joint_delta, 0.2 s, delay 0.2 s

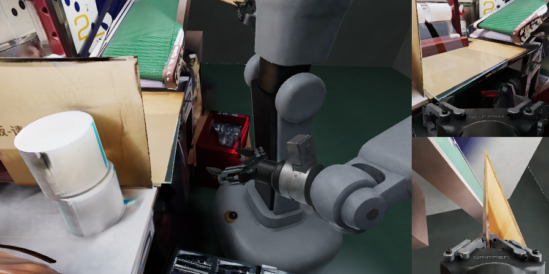R joints -156 91 47 129 -13 -25 77, -63 -577 319, 20 -96 21, -23 16 96, 4. L joints 110 -53 -46 -101 -21 -15 62, 269 201 71, 40 -85 -34, -91 -42 0, 102. Camera 442 635 470, -24 -78 -58, -96 29 0

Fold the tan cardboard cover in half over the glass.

R526488481442634520474496 L500500500500500500500501
